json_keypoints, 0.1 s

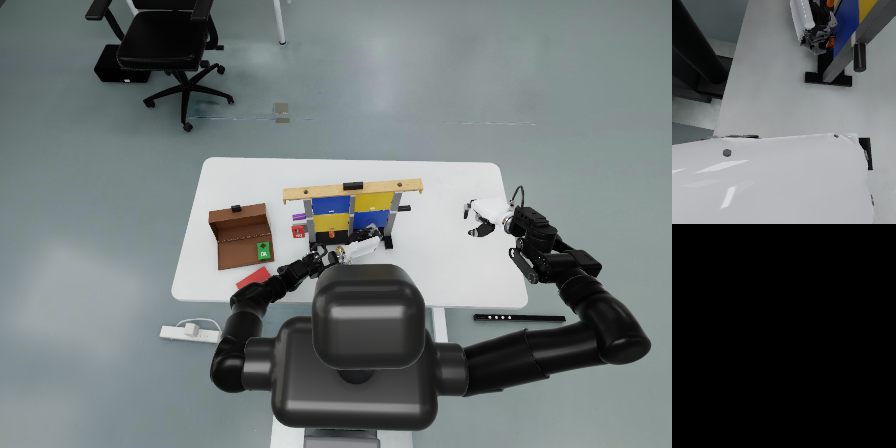R 400 -324 278, -3 50 -87, 98 18 7, 37, tips -54 109 197, -55 181 186, -64 128 153, -84 130 144, -104 131 134. L 491 -57 61, 83 -10 -54, -20 -97 -12, 24, tips 38 128 191, 44 181 195, 56 130 159, 76 134 150, 96 137 141. Camera -93 30 1190, 47 2 -88, 3 -100 -1
{"right": {"points": [403.5, -383.0, 382.5, 372.3, -328.8, 276.2, 428.2, -318.4, 280.4], "thumb": [-53.6, 108.7, 196.7], "index": [-55.0, 181.1, 186.2], "middle": [-63.5, 128.3, 152.6], "ring": [-84.0, 130.5, 144.3], "little": [-103.5, 130.9, 133.9]}, "left": {"points": [391.4, -44.5, 125.9, 487.1, -78.3, 58.2, 495.9, -35.2, 63.5], "thumb": [38.4, 127.5, 191.4], "index": [44.3, 180.9, 195.1], "middle": [55.6, 130.4, 159.0], "ring": [75.7, 134.3, 150.1], "little": [95.6, 137.5, 141.0]}}

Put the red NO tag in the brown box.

{"right": {"points": [403.5, -383.0, 382.5, 369.9, -329.1, 276.1, 430.6, -317.8, 280.6], "thumb": [-53.7, 109.0, 196.7], "index": [-55.1, 180.6, 186.3]}, "left": {"points": [387.0, -43.7, 128.4, 481.9, -80.7, 60.1, 492.0, -31.2, 66.3], "thumb": [38.4, 127.9, 191.3], "index": [44.3, 180.5, 195.2]}}
